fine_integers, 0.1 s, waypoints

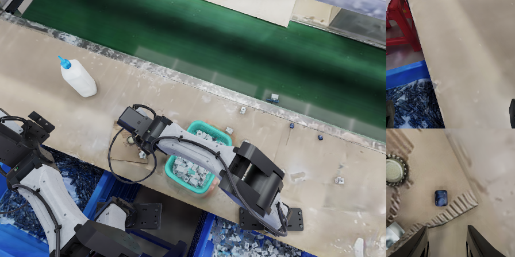R 252 161 54, 25 22 -94, 71 -70 2, 33. L 227 505 183, 51 63 -58, 77 -63 0, 97. Camera 48 20 814, 30 1 -96, 2 -100 0
25238,16105,5352,-27619,-11611,-4830,3261,22727,50484,18296,-22506,-10620,-11547,9715

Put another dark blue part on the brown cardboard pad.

25990,14278,11469,-27017,-11436,-5705,3610,22746,50433,18316,-22574,-10537,-11524,9820
